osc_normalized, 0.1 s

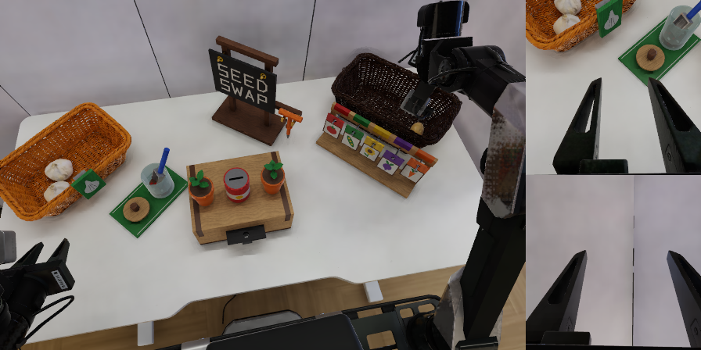R 501 -463 252, 57 -60 -56, 73 68 1, 68. L 254 328 214, 85 -1 -53, -1 -100 1, 39. Camera 45 7 757, 46 -9 -89, -18 -98 0

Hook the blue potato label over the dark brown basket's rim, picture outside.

[0.001, -0.001, 0.002, 0.000, 0.000, 0.000, -0.39, 0.000, 0.000, 0.000, 0.000, 0.000, 0.000, 0.19]
